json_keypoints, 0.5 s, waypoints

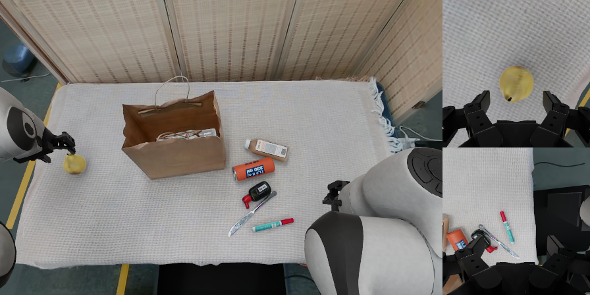R 329 -265 317, -1 0 -100, -100 4 1, 85. L 542 536 133, -3 0 -100, -44 90 1, 72. Camera 224 -29 908, 43 3 -90, 5 -100 -1
{"right": {"points": [330.1, -265.0, 437.2, 381.8, -267.7, 316.9, 277.0, -263.0, 317.5]}, "left": {"points": [546.1, 536.5, 252.8, 521.7, 577.4, 133.4, 562.5, 495.1, 132.2]}}

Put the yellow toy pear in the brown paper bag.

{"left": {"points": [548.2, 540.6, 249.6, 528.5, 581.8, 129.6, 568.8, 499.3, 129.7]}}
